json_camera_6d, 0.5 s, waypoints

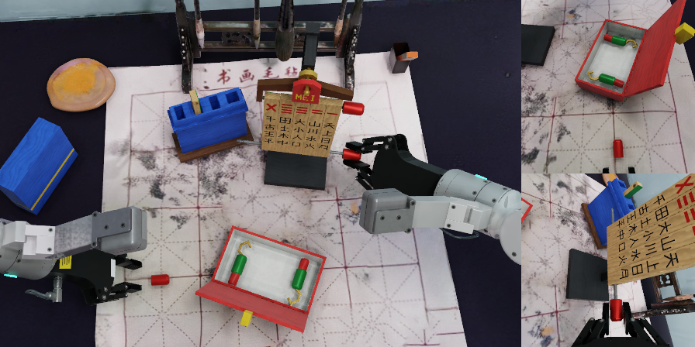R 125 -25 791, -66 -33 68, 10 -93 -35, 15. L -172 137 790, 56 30 77, 9 90 -42, 23. Camera 808, 0 -41 -91
{"right": {"position": [0.125, -0.025, 0.791], "rotation": [-0.747, 0.161, -0.644, 0.104, -0.930, -0.353], "gripper": 0.015}, "left": {"position": [-0.172, 0.137, 0.790], "rotation": [0.826, -0.301, -0.477, 0.087, 0.904, -0.419], "gripper": 0.023}}

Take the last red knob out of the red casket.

{"right": {"position": [0.125, -0.025, 0.791], "rotation": [-0.747, 0.161, -0.645, 0.104, -0.930, -0.353], "gripper": 0.000}, "left": {"position": [-0.145, 0.130, 0.779], "rotation": [0.994, -0.096, -0.049, 0.068, 0.909, -0.411], "gripper": 0.023}}
